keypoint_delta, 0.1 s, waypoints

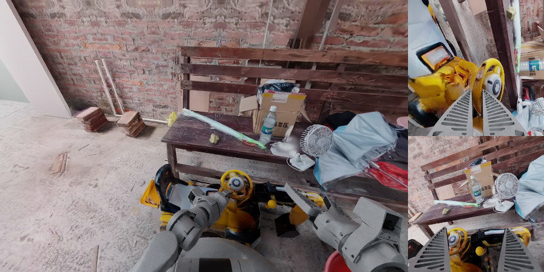R 313 438 297, 4 38 92, 95 28 -16, 119. L 111 653 437, 50 54 68, 42 -83 36, 19. Base. Camera 1059, 0 60 80, 100 0 0

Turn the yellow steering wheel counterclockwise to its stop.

R500500500 L502497500509480509489520492 B500500500
